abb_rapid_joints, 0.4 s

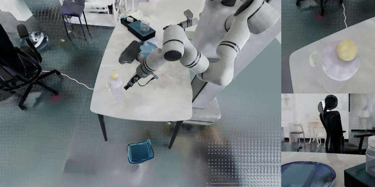R joints -45 116 -79 -78 -54 -65 59, 235 -328 102, 93 25 -26, 25 -97 -1, 64. L joints -30 -81 59 77 123 100 -155, 436 374 214, 45 -23 -86, -38 -92 4, 64. Camera 352 754 700, 4 -55 -83, -99 -11 2
T_ROB_R: MoveAbsJ [-45.1,115.6,-78.6,-77.9,-53.8,-64.9,58.9], vmax, fine, tool0;
T_ROB_R: g_MoveTo 64.2;
T_ROB_L: MoveAbsJ [-29.6,-80.9,59.4,77.5,122.9,100.1,-154.9], vmax, fine, tool0;
T_ROB_L: g_MoveTo 64.2;

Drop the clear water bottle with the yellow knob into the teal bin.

T_ROB_L: MoveAbsJ [-40.3,-72.2,64.6,72.2,121.3,102.0,-163.1], vmax, fine, tool0;
